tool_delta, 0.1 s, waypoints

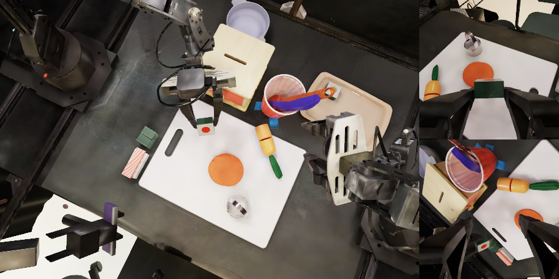R 190 501 96, -18 84 51, 16 54 -83, 57. L -8 579 153, 13 62 -77, -99 10 -9, 35. Camera 707, 0 98 19, 100 0 0

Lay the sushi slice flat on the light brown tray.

R458493502508496488501 L513468497513511489465
